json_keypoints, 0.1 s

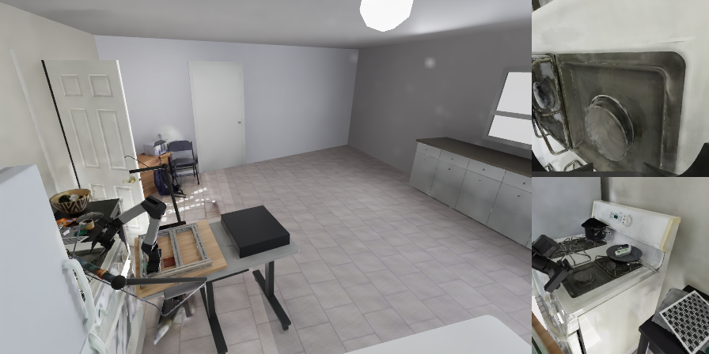R 316 -23 43, 65 -5 -76, -76 6 -65, 52. Camera -344 1457 1047, -23 -90 -38, -97 25 0
{"arm": {"points": [238.2, -17.2, 134.0, 343.2, -25.0, 66.0, 288.5, -20.7, 19.2]}}

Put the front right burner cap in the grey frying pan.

{"arm": {"points": [248.2, -18.0, 116.1, 349.4, -25.4, 42.6, 292.3, -20.8, -1.2]}}
